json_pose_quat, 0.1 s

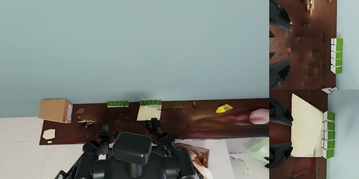R 328 -161 9, 66 -2 -75, -2 -100 1, 52. L 245 200 73, 52 -1 -85, -1 -100 0, 82. Camera 72 -7 1395, 38 -1 -93, -5 -100 -1
{"right": {"position": [0.328, -0.161, 0.009], "rotation": [0.007, 0.937, -0.006, 0.350], "gripper": 0.052}, "left": {"position": [0.245, 0.200, 0.073], "rotation": [0.001, 0.963, -0.006, 0.271], "gripper": 0.082}}

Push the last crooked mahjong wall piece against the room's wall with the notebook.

{"right": {"position": [0.329, -0.162, 0.016], "rotation": [0.006, 0.940, -0.007, 0.342], "gripper": 0.051}}
